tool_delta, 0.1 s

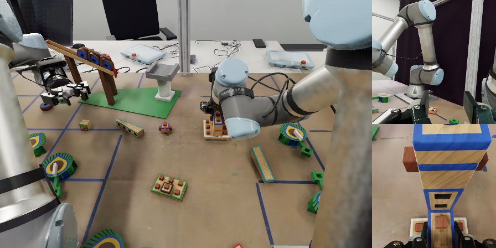R 116 506 624, 2 85 52, 100 0 -4, 32. L -317 345 499, 71 -17 -69, -70 -8 -71, 46. Camera 587, 0 67 75, 100 1 0

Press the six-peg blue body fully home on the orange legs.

R496501504500500500468 L500500500500500500499
